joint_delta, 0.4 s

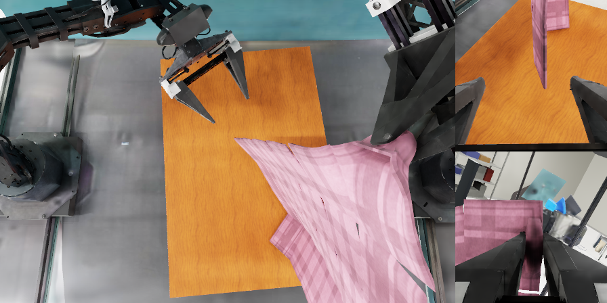R joints -11 -17 -2 92 54 -100, -97 -83 613, -69 69 22, 71 57 41, 11. L joints 37 14 10 -70 81 115, 87 25 238, -73 -57 -37, -60 80 -6, 69. Camera -159 15 811, 27 2 -96, 1 -100 -2

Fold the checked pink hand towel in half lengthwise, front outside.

R500500500500500500489 L447465628401373576500
